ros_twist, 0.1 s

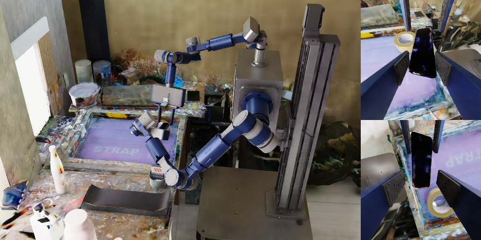R 403 -42 292, 8 34 -94, 97 -23 0, 55. L 420 22 267, -15 -79 -60, -98 19 0, 44. Camera 110 1492 1367, 12 -82 -56, -99 -14 0

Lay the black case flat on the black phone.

right_twist: {linear: {x: 0.002, y: 0.008, z: -0.023}, angular: {x: 0.00, y: 0.00, z: 0.00}}
right_gripper: {position: 0.054}
left_twist: {linear: {x: 0.000, y: 0.000, z: 0.000}, angular: {x: 0.00, y: 0.00, z: 0.00}}
left_gripper: {position: 0.022}
